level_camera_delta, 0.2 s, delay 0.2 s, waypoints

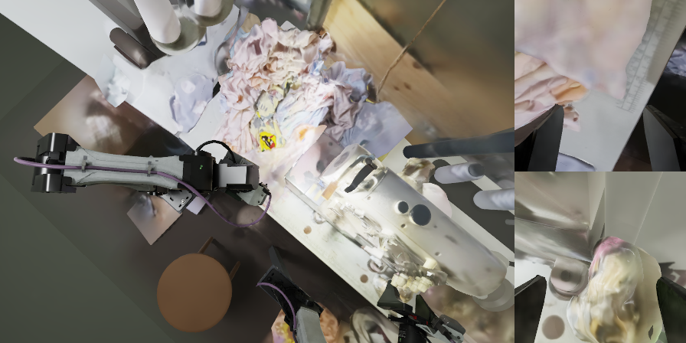R 418 691 -245, 41 38 83, 90 2 -45, 82. L -63 723 103, 33 93 16, -45 30 -84, 60. Camera 806, 1 99 13, 100 -1 0

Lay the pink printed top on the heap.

R500500500499500501499 L511515494511507501492
